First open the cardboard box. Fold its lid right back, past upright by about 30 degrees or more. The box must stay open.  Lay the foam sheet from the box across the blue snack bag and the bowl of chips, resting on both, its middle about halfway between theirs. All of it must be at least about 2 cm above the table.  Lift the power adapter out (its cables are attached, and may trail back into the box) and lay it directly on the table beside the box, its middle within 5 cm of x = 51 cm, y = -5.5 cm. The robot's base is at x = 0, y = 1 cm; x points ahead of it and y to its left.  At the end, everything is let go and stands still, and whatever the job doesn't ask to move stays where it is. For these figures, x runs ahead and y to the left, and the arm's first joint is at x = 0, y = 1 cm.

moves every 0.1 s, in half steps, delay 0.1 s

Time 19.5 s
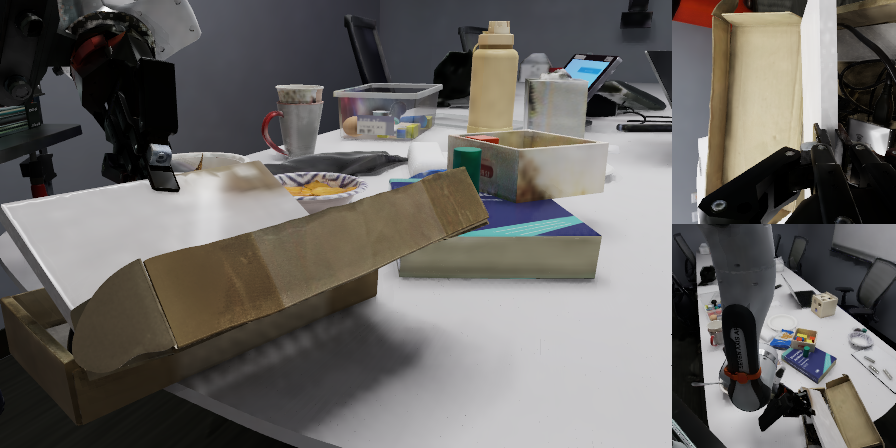C517 R468527357543557430452580536009e422373402

hold
R492470509
R483440517
R490412546502502501491
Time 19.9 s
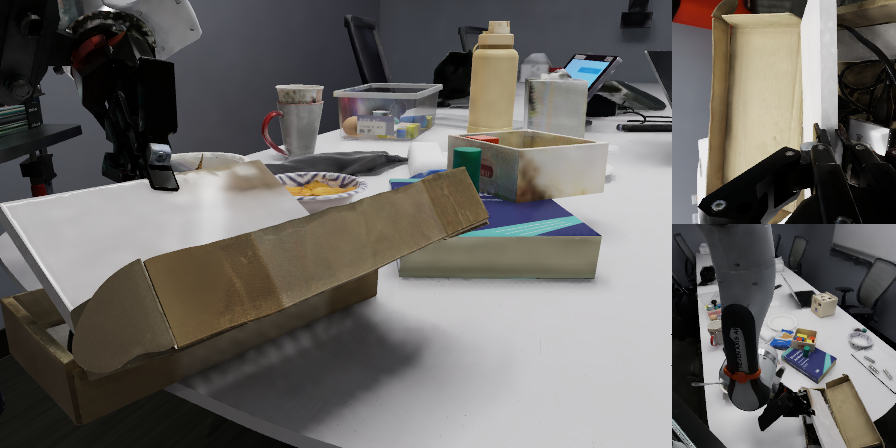C517 R467526357542557429452580536009e420372403

R499394574502504501491
R520412592502506501491
R535438599501508498491
R545466597502508501491
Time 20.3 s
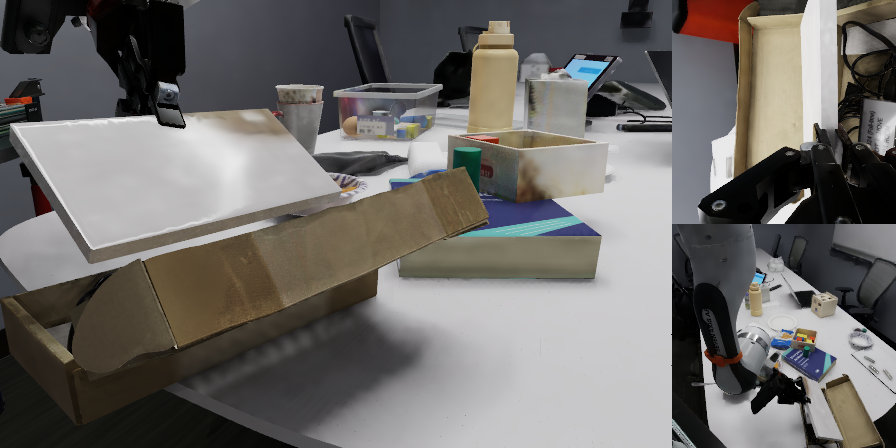C517 R469514365539556427455581538009e411365407

R532488565
R541496557499506502492
R547498557499510502491
R556502570499512502491
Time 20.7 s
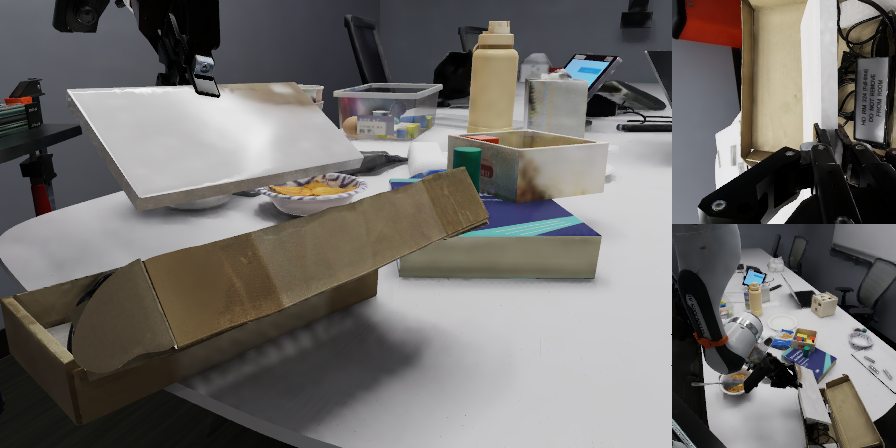C517 R473511377535557426457580541009e409363412

R549508556499506502491
R553512562499506502491
R553514562497510503491
R559512572497512503491
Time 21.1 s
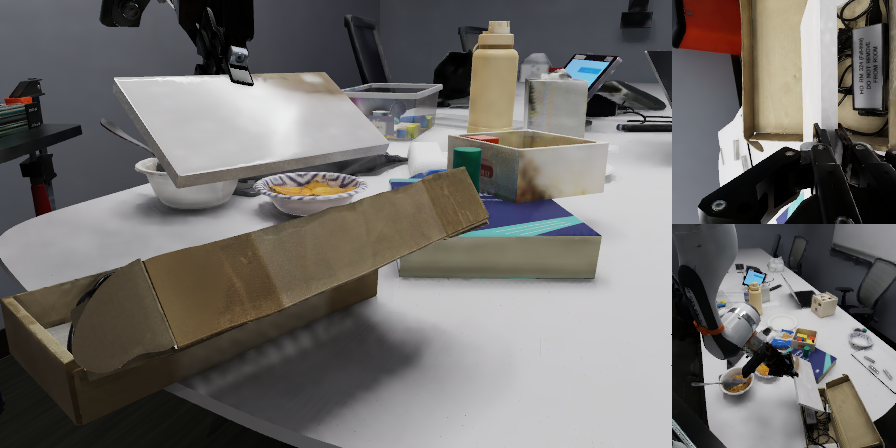C517 R479509386531557424460580544009e411365415

R552514559496508502491
R553516562496508502491
R554516563497510503491
R561514574497512503491
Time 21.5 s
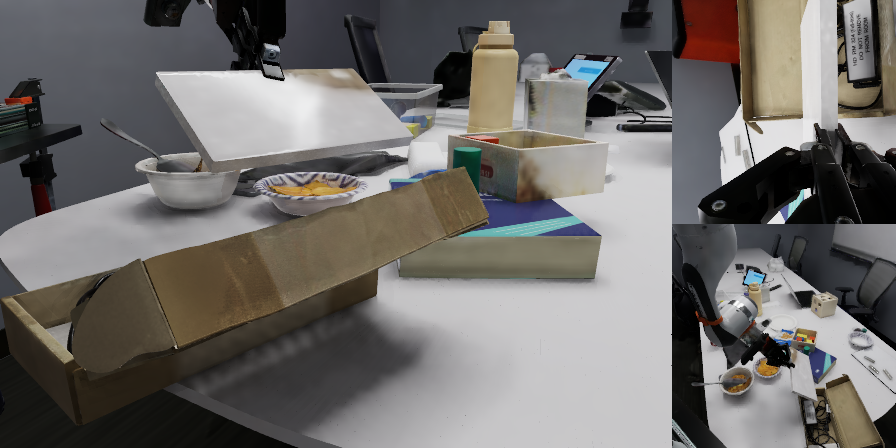C517 R486509395527557422463581546009e415368419

R552514559497508503491
R554516563496508502491
R556516564496510502491
R561516574496512502491
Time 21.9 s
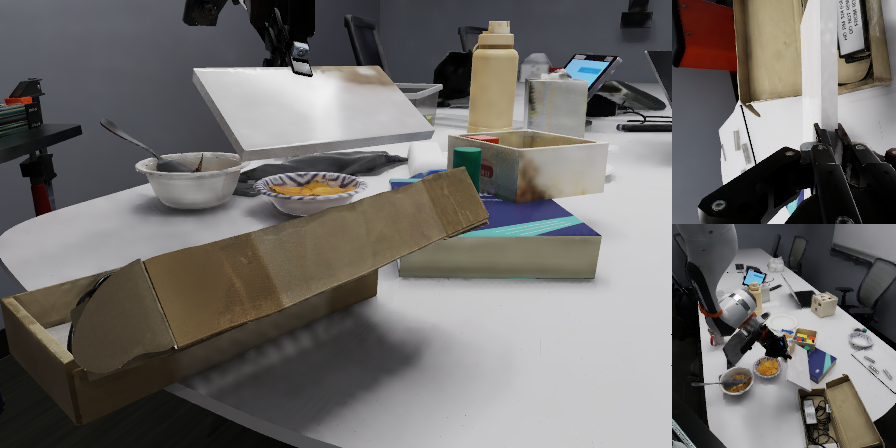C517 R492508404522557421466581548009e419372422

R550516559497508503491
R553516562497508503491
R555516566497510503491
R563514575496514502491
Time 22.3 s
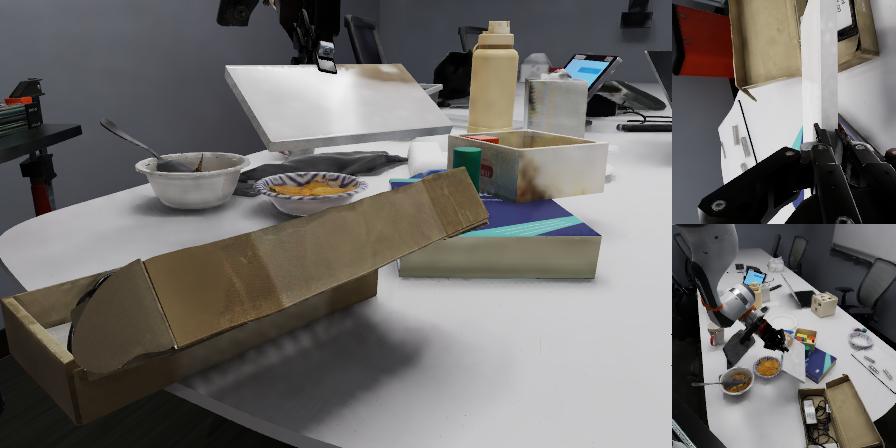C517 R498508413518557420468581550009e423376425

R551516560496510502491
R553518565496510502491
R556520567496512502491
R561516577496514502491
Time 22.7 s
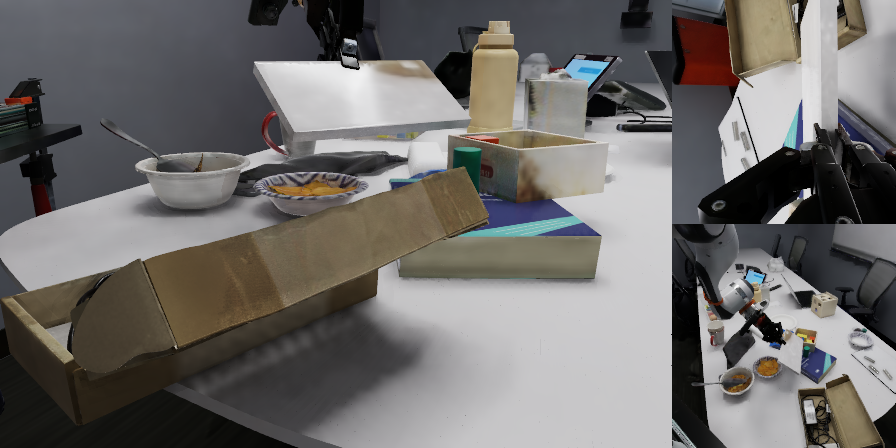C517 R505507422514556418472581551009e428382429

R551518560496510502491
R553518565496510502491
R555520569496512502491
R563518578496514502491
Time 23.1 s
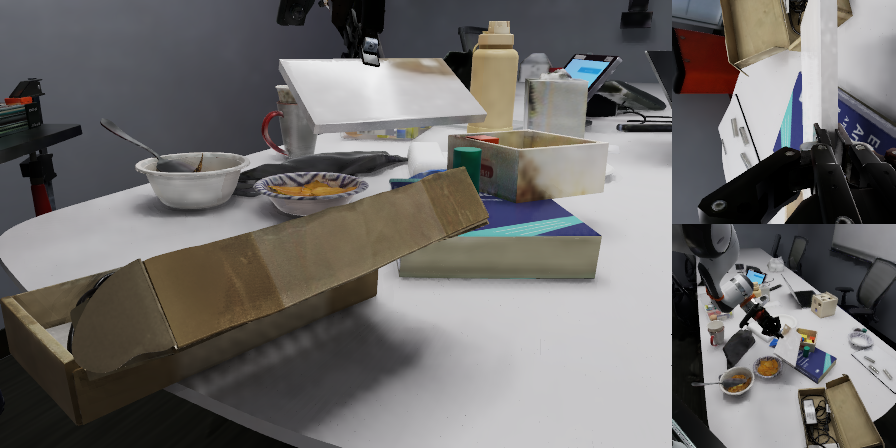C517 R511507431509556418475581553009e432390434

R550518562496510502491
R545530568496510502491
R536538569496510502491
R535540571497510500491
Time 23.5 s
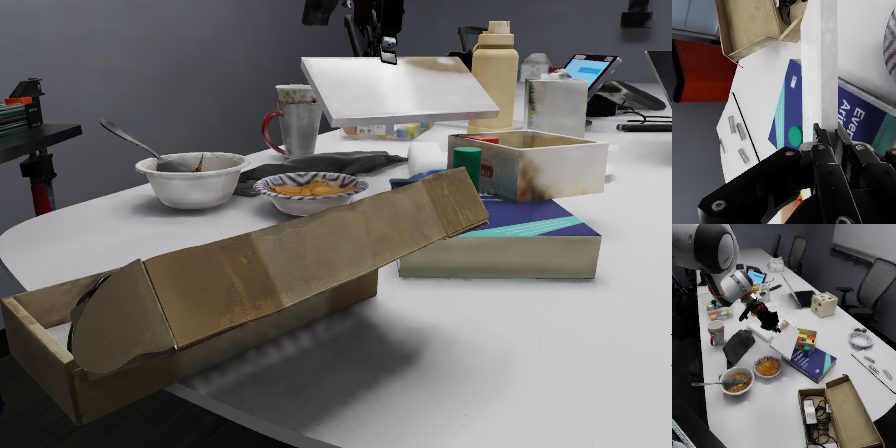C517 R517507441504556417478581554009e435399440

R530540564497508500491
R522542552494504501491
R514540540
R507538532
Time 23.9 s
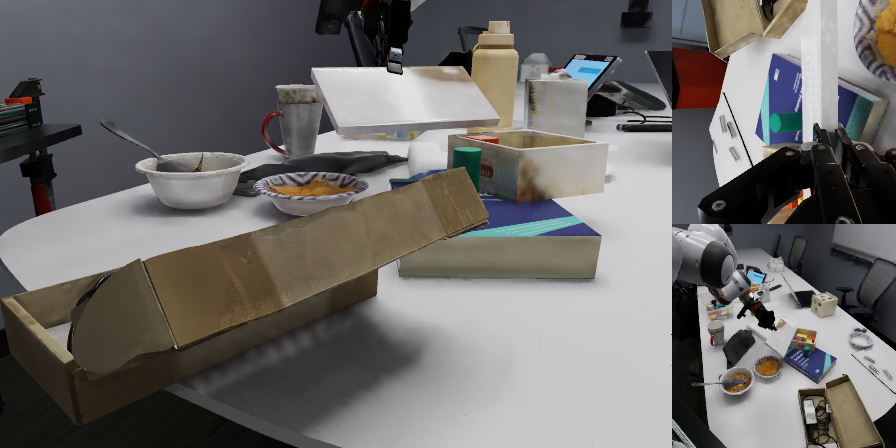C517 R519510450501557418479581555009e437409445

R505534525
R505528519
R504524517
R503522515
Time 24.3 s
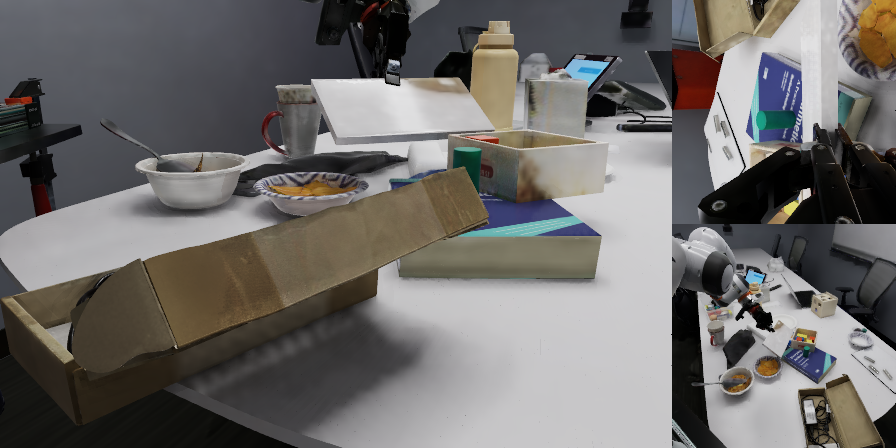C517 R519514453501556417479581555009e437414447

R502522517
R501522514
R504518511
R505514507
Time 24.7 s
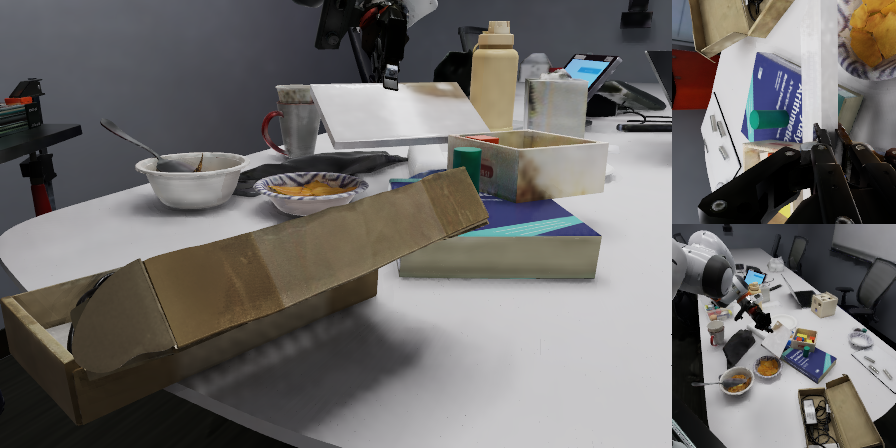C517 R519516455501557418479581555009e437416448

R505512504
R506510502
R504510501
R503510503
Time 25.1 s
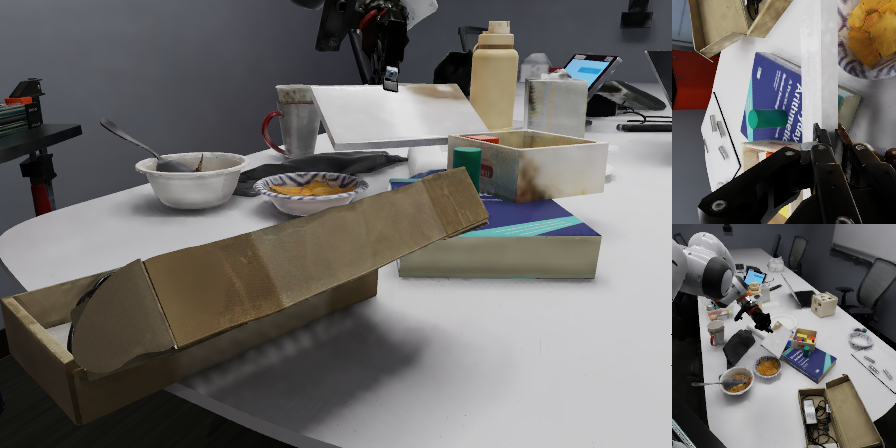C517 R519516455501556417479581555009e437417449

R503508503
R502504501
hold
hold
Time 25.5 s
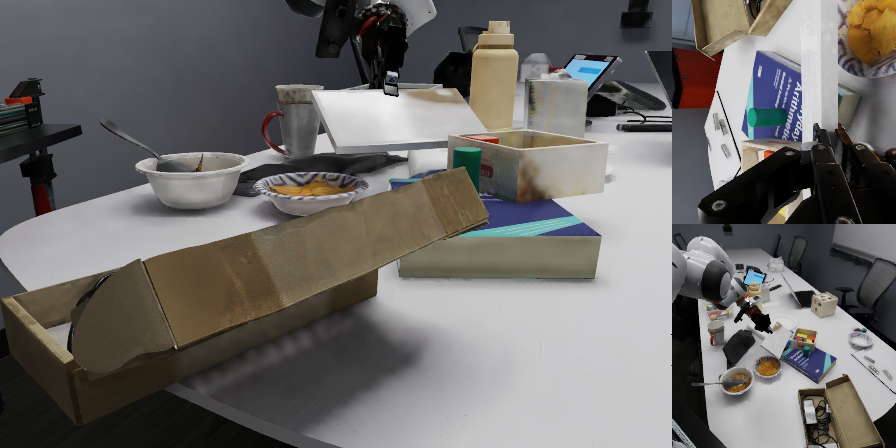C517 R519518456501554416480582553009e437420451

R501496498
hold
hold
hold
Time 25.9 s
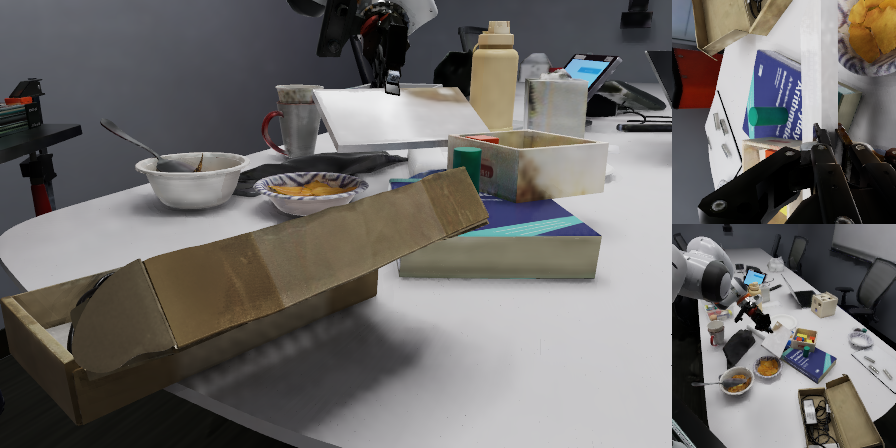C517 R519517456501554416480582553009e437420451

hold
R496518502
R496538505
R496554507502500501537
R498564512501500498537
R505560509503500497535
R512552507503500497526
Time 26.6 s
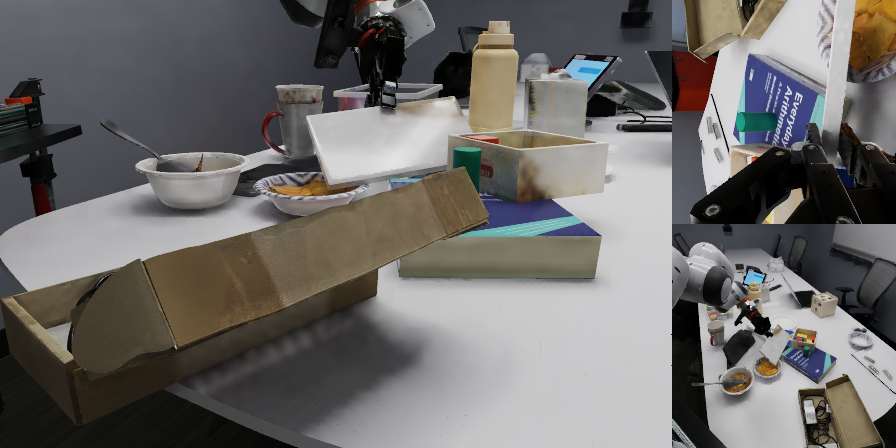C517 R518523456500554416478582553024e437424451

R515548507502500494517
R515546510502500494507
R512550520502498494500
R507554529504498495500
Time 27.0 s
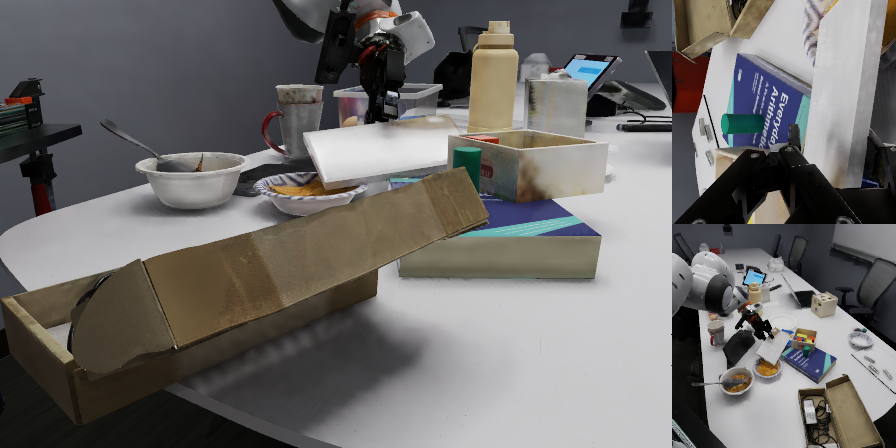C517 R518529456499554416478582553046e437430452

R502554538504498495500
R498550543
R497538547
R496526546
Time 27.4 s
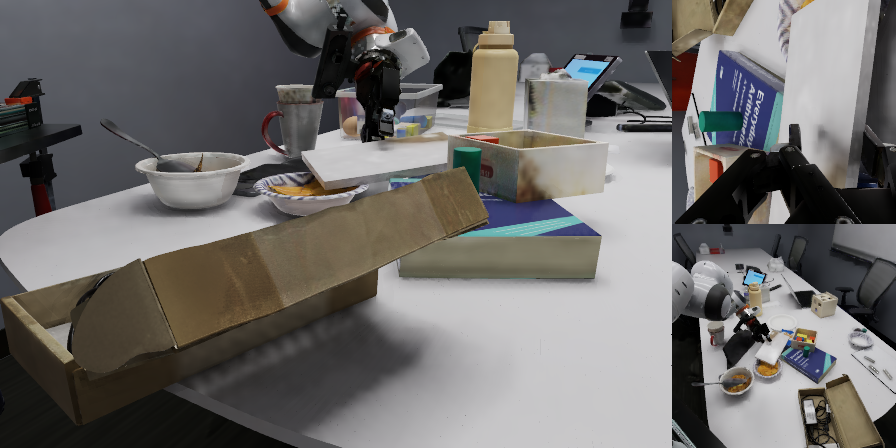C517 R516536460500555416478582553045e436436455

R498514534
R495490537
R491472542
R494472532
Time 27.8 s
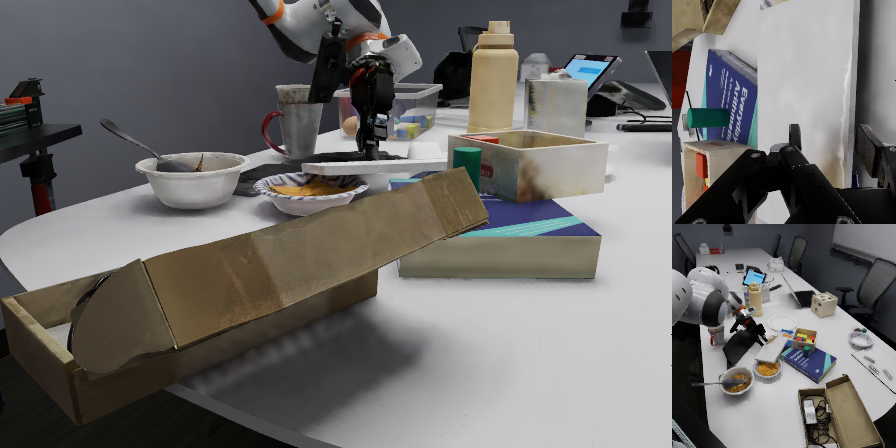C517 R515537466501555417479582554045e434441458

R498482522
R501492508
hold
hold
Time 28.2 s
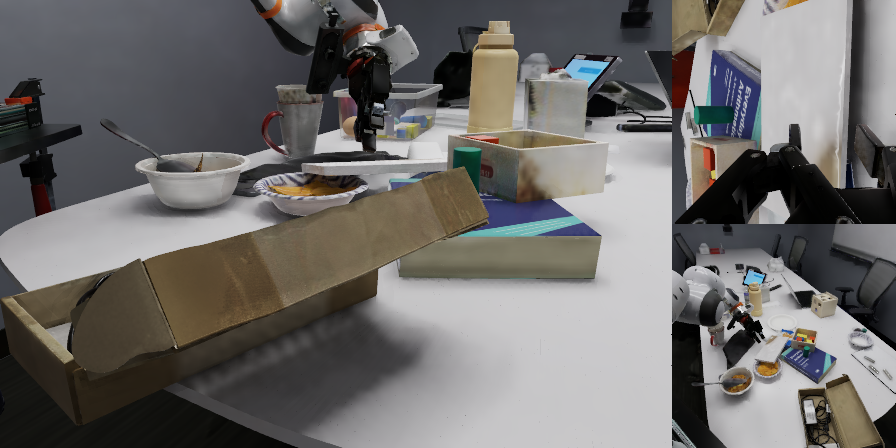C517 R514534470501555417479582554045e432442459

R503502497
R501504498
hold
hold
hold
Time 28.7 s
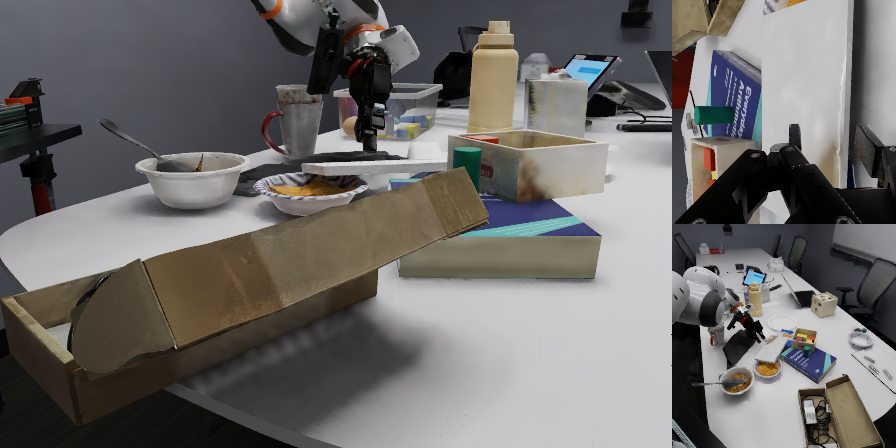C517 R514534470501555417479582554045e432442459

hold
hold
hold
hold
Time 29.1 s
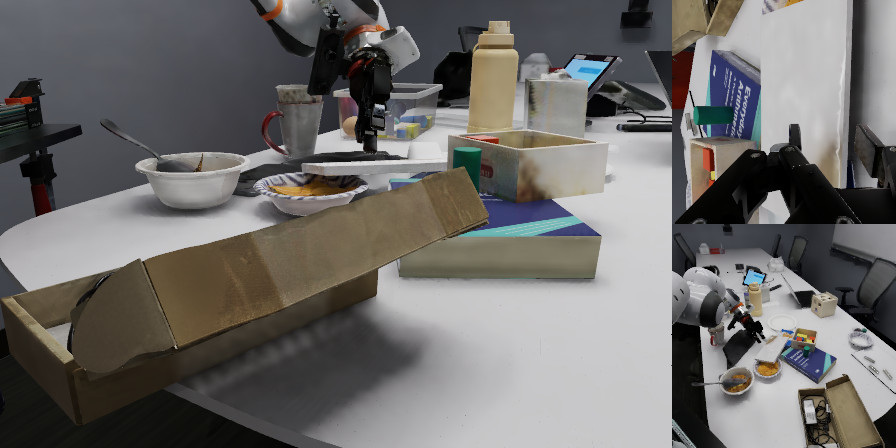C517 R514534470501555417480582554045e432442459

R497466503
R498434506
R491408485504498501519
R481392463510496503519
R468416432519492508517
R457446407529488511507
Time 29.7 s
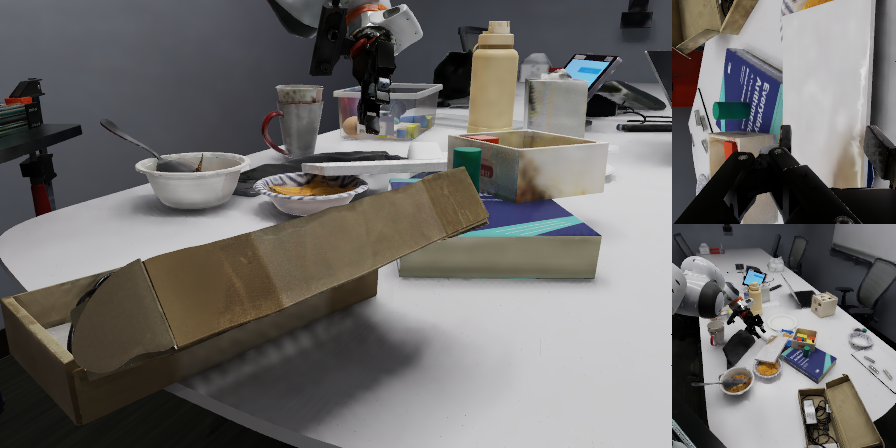C517 R517524470502557418479581555061e434432457

R436478392530488514500
R402512377525486520500
R384534402515486520500
R382538408515484520500
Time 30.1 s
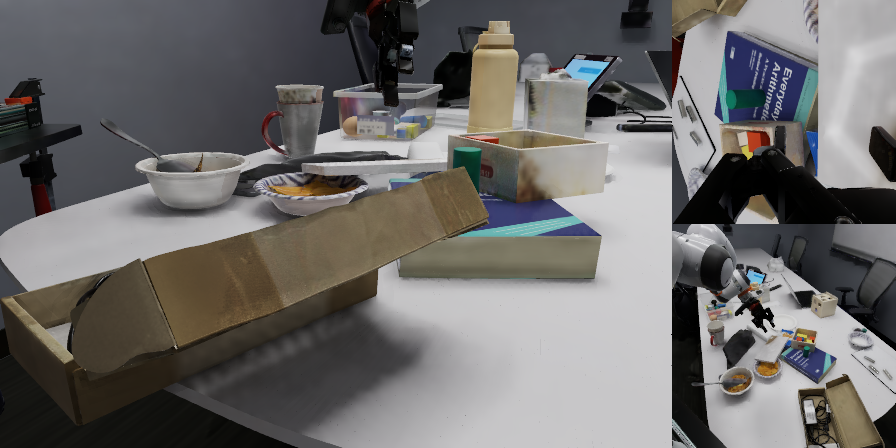C517 R521517458503569428476571567064e437408445

R403522417521482515500
R425500415528482510500
R436486405532482508500
R438480402535482508500
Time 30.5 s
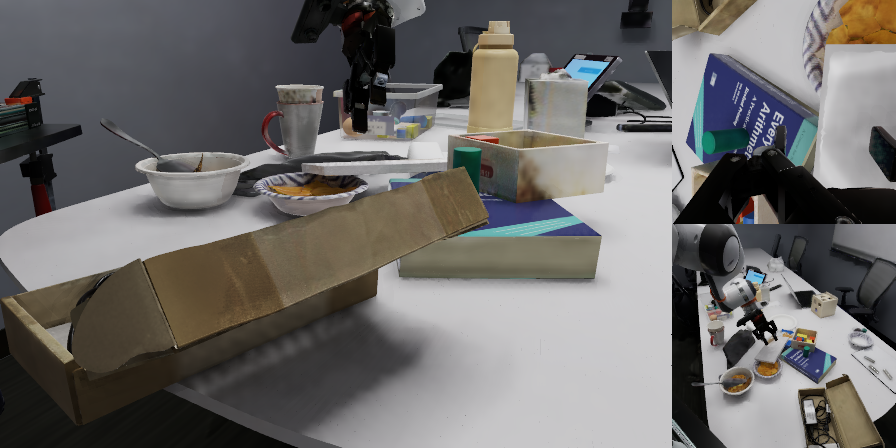C517 R511524445500576434466562571064e436397434

R437482404535482508500
R433484408535482508500
R432488413534482510500
R431488417532482508500
